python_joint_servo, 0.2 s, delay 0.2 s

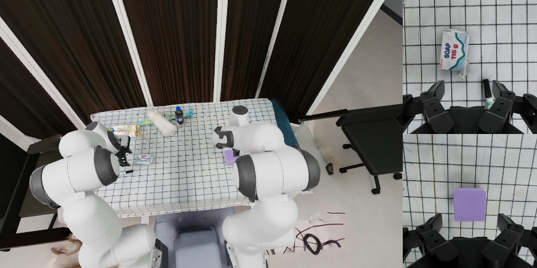R joints -8 0 7 -144 0 144 42, 464 -264 136, 0 -1 -100, -100 -3 0, 85. L joints 10 12 3 -135 -22 142 78, 491 330 93, 0 -23 -97, -100 3 -1, 73. Camera -135 -48 1167, 57 -4 -82, -10 -99 -2
right.servo_j([-0.142, -0.003, 0.115, -2.507, -0.005, 2.505, 0.730])
right.gripper.move(0.085)
left.servo_j([0.175, 0.210, 0.052, -2.353, -0.391, 2.476, 1.365])
left.gripper.move(0.073)

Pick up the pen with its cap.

left.servo_j([0.329, 0.242, 0.083, -2.312, -0.566, 2.322, 1.589])
left.gripper.move(0.047)
